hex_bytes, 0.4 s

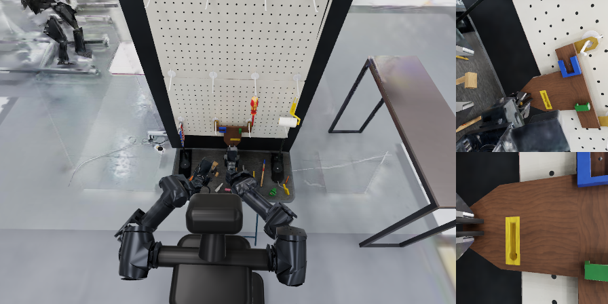R 29 1163 797, 4 25 97, 100 2 -4, 20. L -90 1068 624, 23 49 84, 90 22 -37, 52. Camera 1369, 0 83 55, 100 -1 0

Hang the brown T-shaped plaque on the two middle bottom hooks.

7DB7F68077FD804801FFF800800800800800800870
